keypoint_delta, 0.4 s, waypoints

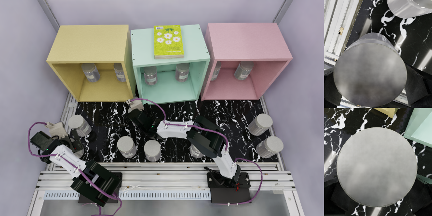R -141 913 460, -42 53 74, 87 -1 50, 81. L -453 904 278, -21 83 51, 91 -2 41, 86. Camera 974, -1 87 49, 100 1 0

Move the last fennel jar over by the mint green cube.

R501499501527500514473501483 L498499504495501504489495496
